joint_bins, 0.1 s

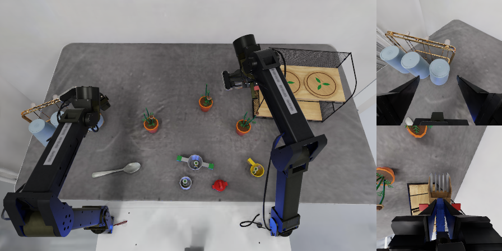R joints 18 122 131 -72 21 -82, 496 -211 212, 47 -22 -86, 88 15 44, 14. L joints 0 83 66 -38 -29 -35, 368 387 167, 46 50 -73, 71 -71 -3, 88. Camera -7 2 887, 41 1 -91, 1 -100 -1

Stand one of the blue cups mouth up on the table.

129 130 129 126 134 127 0 133 135 127 138 130 132 238
